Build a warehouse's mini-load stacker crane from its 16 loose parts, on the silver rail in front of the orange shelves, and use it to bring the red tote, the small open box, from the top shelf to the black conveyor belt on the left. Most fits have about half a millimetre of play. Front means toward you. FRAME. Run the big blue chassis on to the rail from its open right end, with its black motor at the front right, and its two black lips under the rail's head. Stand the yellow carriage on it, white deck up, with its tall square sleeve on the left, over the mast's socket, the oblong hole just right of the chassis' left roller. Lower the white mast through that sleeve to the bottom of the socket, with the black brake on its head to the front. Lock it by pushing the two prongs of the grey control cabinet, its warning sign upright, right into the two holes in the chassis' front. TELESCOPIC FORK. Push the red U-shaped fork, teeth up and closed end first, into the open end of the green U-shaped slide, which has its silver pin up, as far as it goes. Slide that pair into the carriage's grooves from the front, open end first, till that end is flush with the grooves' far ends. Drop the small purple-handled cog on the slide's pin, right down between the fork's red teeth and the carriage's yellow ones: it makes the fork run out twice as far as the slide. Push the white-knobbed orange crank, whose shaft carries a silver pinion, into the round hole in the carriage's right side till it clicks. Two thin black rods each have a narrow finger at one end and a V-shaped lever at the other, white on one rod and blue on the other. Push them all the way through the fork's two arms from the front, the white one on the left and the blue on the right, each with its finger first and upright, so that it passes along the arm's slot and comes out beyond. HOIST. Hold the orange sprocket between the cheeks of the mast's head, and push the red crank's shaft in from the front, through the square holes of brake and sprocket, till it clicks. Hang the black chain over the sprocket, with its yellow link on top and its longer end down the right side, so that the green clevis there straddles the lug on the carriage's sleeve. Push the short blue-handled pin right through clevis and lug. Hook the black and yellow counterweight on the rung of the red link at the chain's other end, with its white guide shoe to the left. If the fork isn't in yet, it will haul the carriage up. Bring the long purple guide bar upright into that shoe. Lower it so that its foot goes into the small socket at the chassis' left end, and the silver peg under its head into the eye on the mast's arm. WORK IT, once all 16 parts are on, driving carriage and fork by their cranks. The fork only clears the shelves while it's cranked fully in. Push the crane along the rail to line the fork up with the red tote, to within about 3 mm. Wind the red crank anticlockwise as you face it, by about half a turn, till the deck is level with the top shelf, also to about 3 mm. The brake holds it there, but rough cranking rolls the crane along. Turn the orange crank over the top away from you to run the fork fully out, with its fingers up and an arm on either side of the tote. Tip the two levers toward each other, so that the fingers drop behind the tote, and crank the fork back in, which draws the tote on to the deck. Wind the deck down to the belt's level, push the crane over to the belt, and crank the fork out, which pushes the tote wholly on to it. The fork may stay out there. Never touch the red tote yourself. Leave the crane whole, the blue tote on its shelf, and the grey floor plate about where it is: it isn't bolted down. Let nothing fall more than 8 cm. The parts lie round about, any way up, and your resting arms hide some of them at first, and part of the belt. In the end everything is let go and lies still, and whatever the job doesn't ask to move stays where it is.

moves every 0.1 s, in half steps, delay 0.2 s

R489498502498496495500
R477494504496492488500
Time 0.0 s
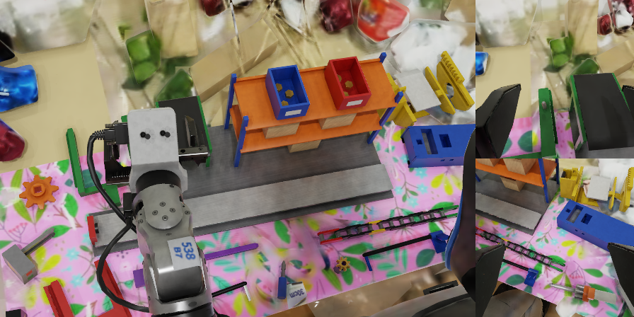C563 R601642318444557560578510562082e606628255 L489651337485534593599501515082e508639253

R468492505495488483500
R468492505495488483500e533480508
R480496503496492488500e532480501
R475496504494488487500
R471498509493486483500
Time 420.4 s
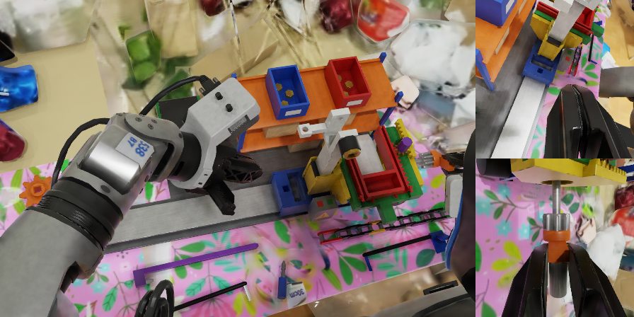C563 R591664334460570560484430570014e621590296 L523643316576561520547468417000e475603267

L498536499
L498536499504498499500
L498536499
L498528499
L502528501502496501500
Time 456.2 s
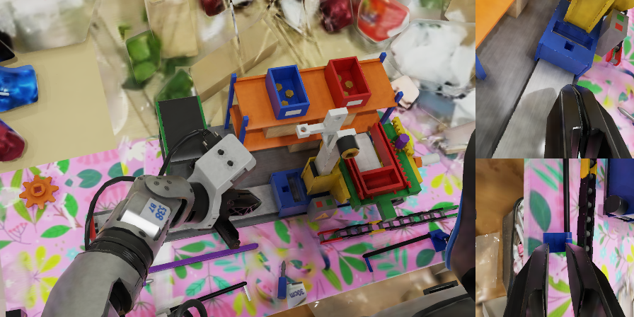C563 R593676308438572532474443578013e622599294 L526670319576559529552473419000e483619267

R492504510
R493504508
R497502509
R497500508
R497498508
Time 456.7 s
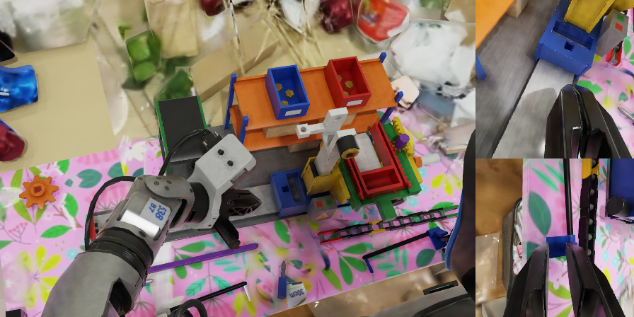C563 R592677309438572532474442578013e621600294 L526670319576559529552473419000e483619267

R496498505
R496498505
R496498505
R495498507
R496498505
R496498505
R496498505
R496498505
R496498505
R496498505
R497498503
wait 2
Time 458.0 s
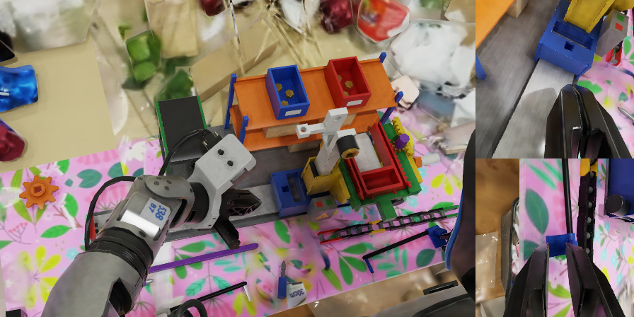C563 R592677310438571533474442577013e621600294 L526670319576559529552473419000e483619267

hold
R499500502500500500487
R499500502500500500487
hold
hold
hold
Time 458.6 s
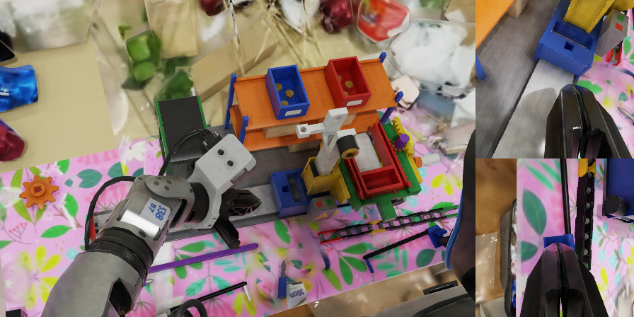C563 R592677310438571533474442577000e621600295 L526670319576559529552473419000e483619267

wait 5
R503496497500500500516
R508492496500500500516
R509488499496498499511
R508486503494494498500
R505488504491490497500
R508490503491488497500
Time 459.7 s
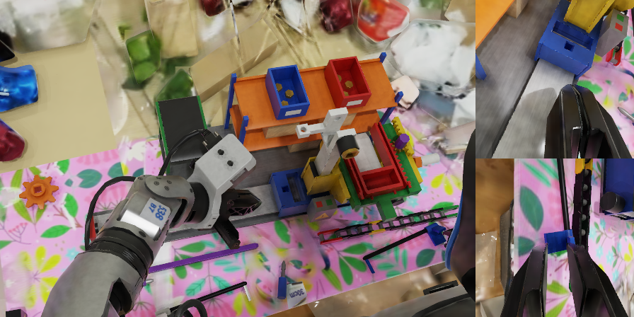C563 R593675311438572532474443578015e621598295 L526670319576559529552473419000e483619267

R511490504491490497500
R513490505491490497500
R508498503495494496500
R504504501
R503506499
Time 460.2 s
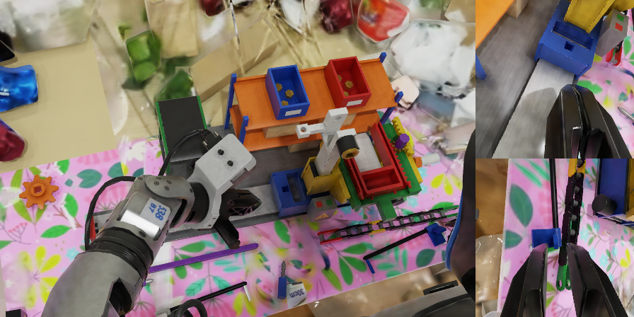C563 R593673313437574523468448579015e621596296 L526670319576559529552473419000e483619267

R503504499
hold
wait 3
R500504500499498497500
R497506501
R495506502500496500500
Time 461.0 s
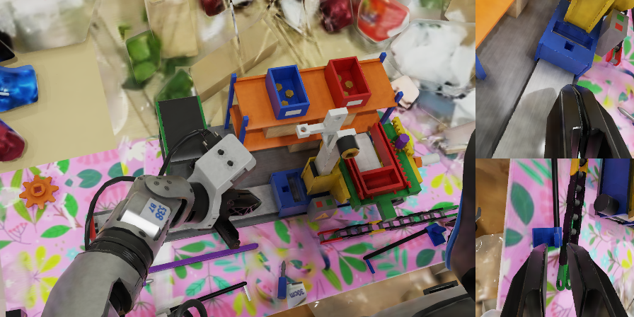C563 R593674312438575523466448579015e621596296 L526670319576559529552473419000e483619267

R496506505
R494506506501496498500
R494504504
R494504504
R492504504
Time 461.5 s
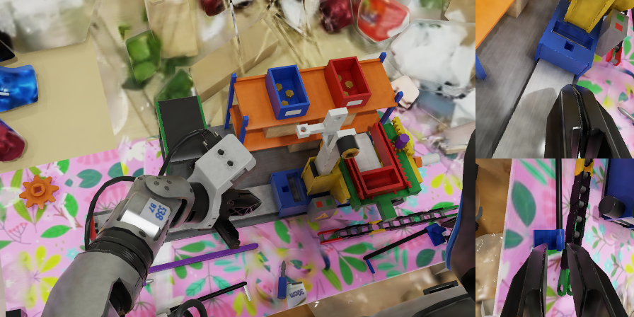C563 R592675313438576521463449578015e620598297 L526670319576559529552473419000e483619267

R492504504
R494504506
R495502507
R498500506
R498498506
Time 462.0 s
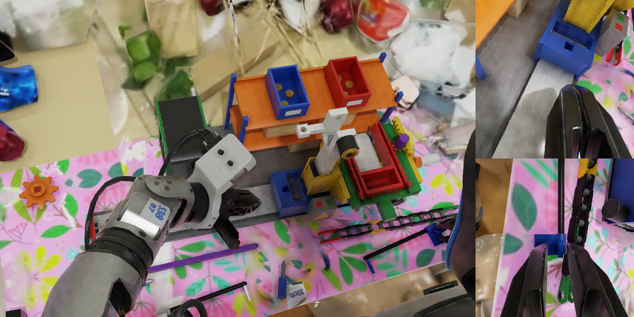C563 R591677313438576520463449578015e620598297 L526670319576559529552473419000e483619267

R498498506
R498498506
R498498506
R498498506
R498498506
R497498503
R497498503
R497498503
R496498505
R497498503
R497498503
R497498503
R497498503
R497498503
R497498503
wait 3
R499500502501500503485
R499500502502500501485
hold
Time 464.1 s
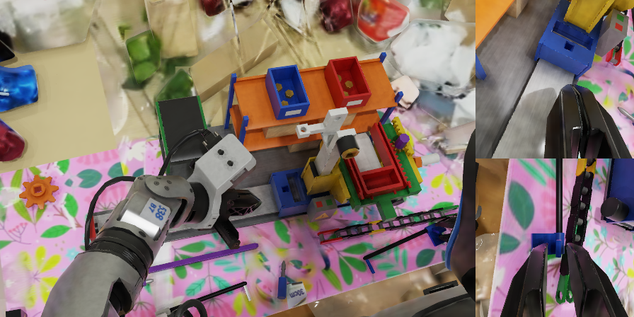C563 R591677314438576521463449578004e619598297 L526670319576559529552473419000e483619267

hold
hold
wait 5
R502490494
R503480491
R501472485
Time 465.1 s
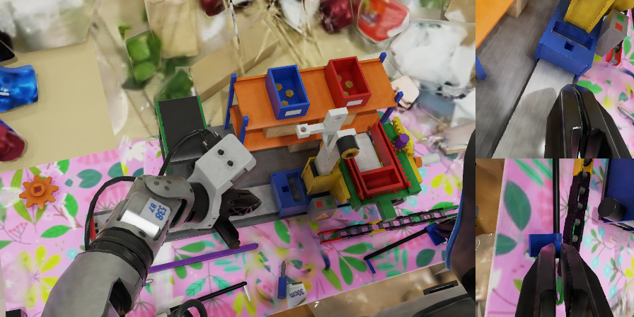C563 R591676314439576522464448577004e620597297 L526670319576559529552473419000e483619267

R496470482
R497472480
R497472478
R497474480
R494474481485508507497
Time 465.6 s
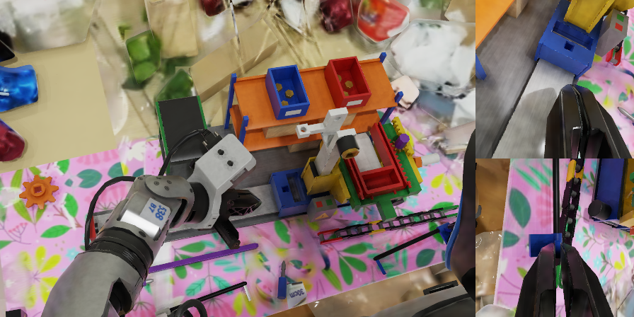C563 R593670311439576523464448577004e622592295 L526670319576559529552473419000e483619267

R490474481474516514497
R487474483465524519497
R488474485465526519497
R491478488466528517497
R493478489466528517497
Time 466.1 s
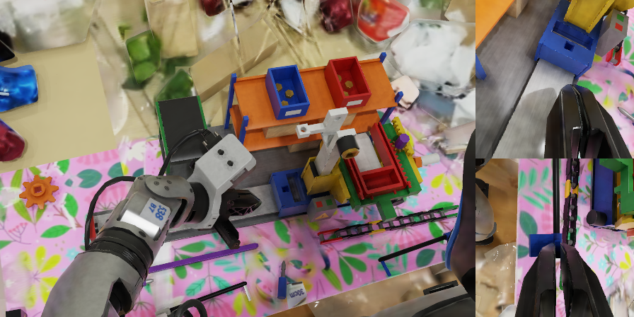C563 R591665307435575516476460588004e623588293 L526670319576559529552473419000e483619267

R493480489466528517497
R495480490466530517497
R493482489466530517497
R495484490466530517497
R496488494474522514497 L505490493499502502500
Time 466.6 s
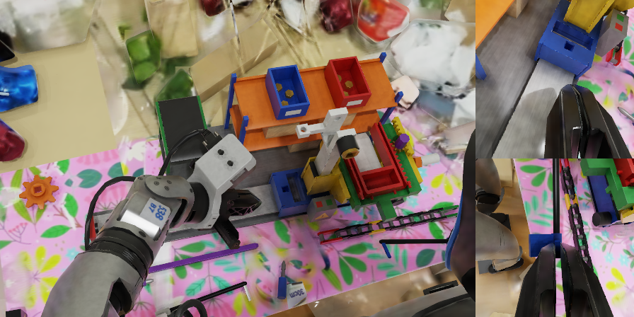C563 R590661304430570511498483599004e624587293 L526670319576559529552473419000e482619267

R497492497481516510497 L509482488499506502500
R497494497489510507497 L515474482499508504500
R497494497489510507497 L517472483499508502500
R496496494489510507497 L518472481499510504500
R496494494489510507497 L517472483499510504500
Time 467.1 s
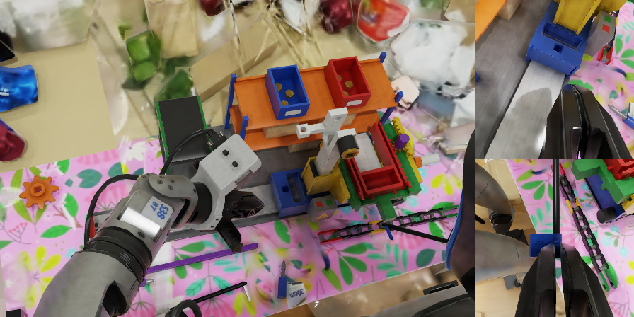C563 R590659303427567509510497599004e624587292 L527666316575561525549473417000e481617266

R496494494489508507497 L517474483499508504500
R496494494489508507497 L517476483499508504500
R497496497489510507497 L519476483498510506500
R497496497489510507497 L519474483498512506500
R498496495489510507497 L519476483497512508500
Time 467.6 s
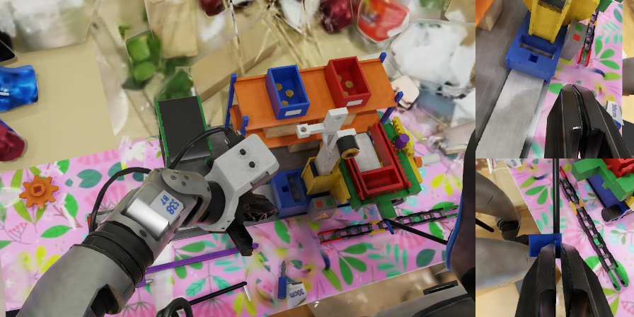C563 R589658302425566509516505599004e624587292 L530661313575563520545475414000e479614266

R496494494489510507497 L518476481497512508500
R496494494489510507497 L518476481497512508500
R496496494491508507497 L514480484498510506500
R498496495489510507497 L516480486497512508500
R496496494489510507497 L517478487498512510500
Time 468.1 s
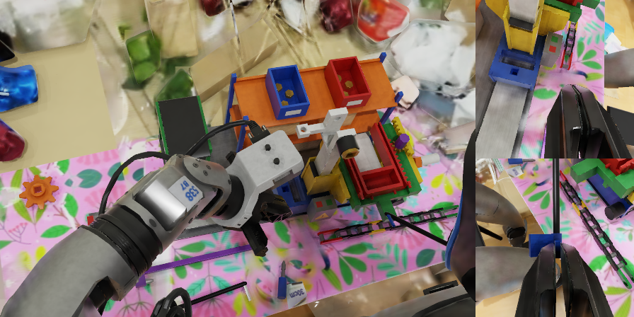C563 R589658301423564509522513597004e624587292 L534655310573567513538476411000e478610269

R495496496487512508497 L520476486498512510500
R498496495487512508497 L521478482497514509500
R498498495485512507497 L521478484498514510500
R496498494489508507497 L515484488499510508500
R496498494487510506497e505502491 L515484488498510510500
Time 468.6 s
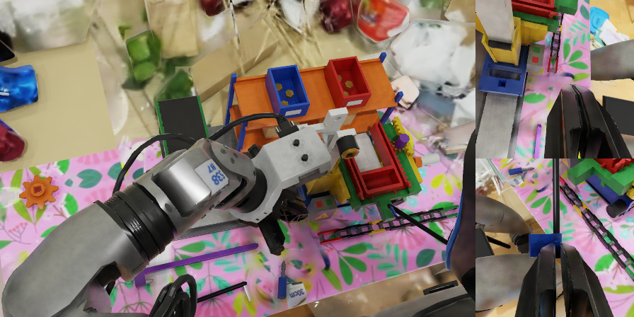C563 R588656301421561509528522593004e624587291 L538650307569572506531478407000e479607273

R496498492485510505497e505502491 L518482492498512512500
R492496497487512508497 L521478490499514515500
R492494504488512509497 L519480490498512516500
R496496499489512507497 L513486492497510514500
R496498494487512508497 L517486495499510515500
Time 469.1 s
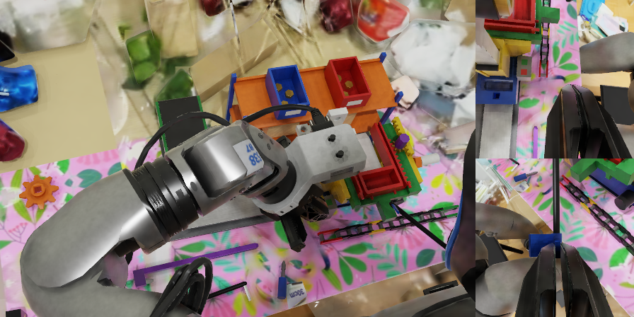C563 R588656299419559509533533588004e625587290 L542645305562578499523481405000e483604280

R496498492482514508497 L519484501500510517500
R496498492479516510497 L521482501501512522500
R496498492482514508497 L514486503501508520500
R497500490482514508497 L513490505503508520500
R495500490479516510497 L516492510504508523500
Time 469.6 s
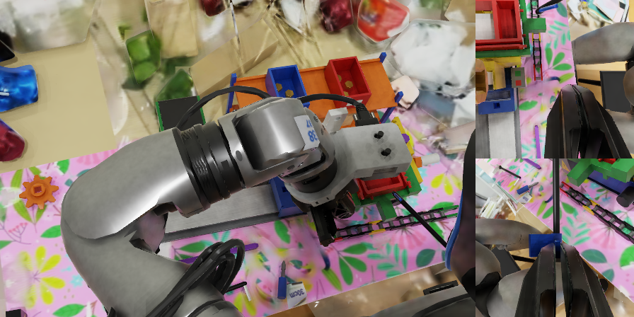C563 R587655299417555510539544581004e625588290 L547641305552585494515484402000e490600288

R496502488477518511497 L520490516506510525500
R497502490482512508497 L510494514501504520500
R496502492483512507497 L508500518504502518500
R495500490482514508497 L513502522507504522500e543456518
R495500490479516510497 L519500530510506525500e557448519
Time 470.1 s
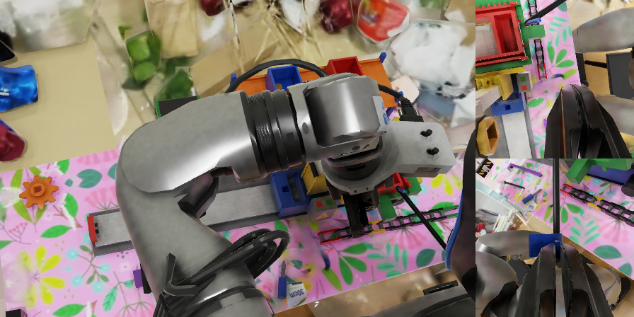C563 R586655297415551512543556570004e625588290 L551639306538592493510488401000e500594295

R497502490482514508497 L513502524506502519500
R496502492483512507497 L511510523505500515500
R495502490483512507497 L511508529509500516500
R497502490482512508497 L514508537513500517500
R498502489482512508497 L513508541515500518500
